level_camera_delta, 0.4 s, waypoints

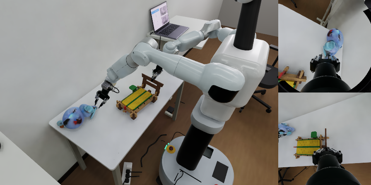R 101 822 1047, -35 94 0, 65 24 72, 8. L -295 870 824, -49 86 -12, -84 -43 34, 26. Camera 962, 0 67 74, 100 0 0

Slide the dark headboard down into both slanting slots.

R500506498500500500492 L500501501500498499500
